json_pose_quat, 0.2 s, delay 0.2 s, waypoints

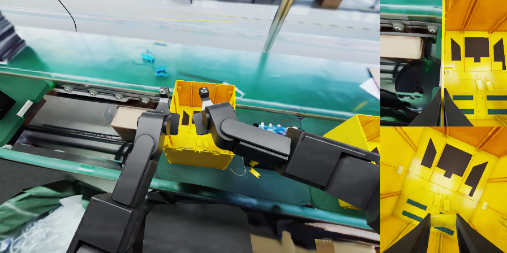R 509 -25 146, 35 11 -93, 25 -97 -2, 33. L 521 107 154, 54 -8 -84, -14 -99 0, 3. Base. Camera 217 27 667, 48 0 -88, -1 -100 -1
{"right": {"position": [0.509, -0.025, 0.146], "rotation": [0.035, -0.975, -0.123, -0.183], "gripper": 0.033}, "left": {"position": [0.521, 0.107, 0.154], "rotation": [0.022, 0.956, -0.068, 0.285], "gripper": 0.003}, "base": [0.000, 0.000, 0.000]}

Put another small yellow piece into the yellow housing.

{"right": {"position": [0.539, -0.016, 0.066], "rotation": [0.016, -0.989, -0.113, -0.093], "gripper": 0.027}, "left": {"rotation": [0.024, 0.956, -0.063, 0.287], "gripper": 0.000}}
